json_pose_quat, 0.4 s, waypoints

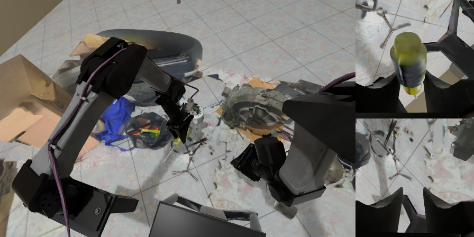R 256 -100 191, 44 36 -82, -22 -84 -49, 33. L 302 133 190, -36 -51 -78, -23 -76 61, 34. Camera 83 -15 821, 43 27 -86, 29 -94 -15
{"right": {"position": [0.256, -0.100, 0.191], "rotation": [0.227, -0.940, 0.164, -0.193], "gripper": 0.033}, "left": {"position": [0.302, 0.133, 0.190], "rotation": [0.302, 0.928, -0.168, -0.138], "gripper": 0.034}}

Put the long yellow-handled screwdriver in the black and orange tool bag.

{"right": {"position": [0.261, -0.181, 0.145], "rotation": [0.086, -0.954, 0.178, -0.227]}, "left": {"position": [0.319, 0.156, 0.210], "rotation": [0.270, 0.920, -0.262, -0.107], "gripper": 0.000}}
